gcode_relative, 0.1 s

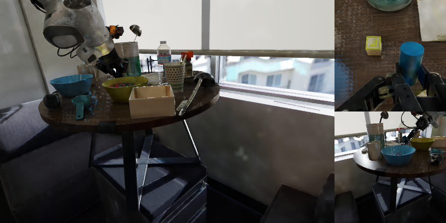R 632 37 72, 59 33 -73, 49 -87 0, 29. Camera 74 -625 235, 74 55 -38, 58 -82 -6

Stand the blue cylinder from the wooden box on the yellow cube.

G91 G1 X0.2 Y0.4 Z0.1 A0.0 B0.0 C0.0 S0.1
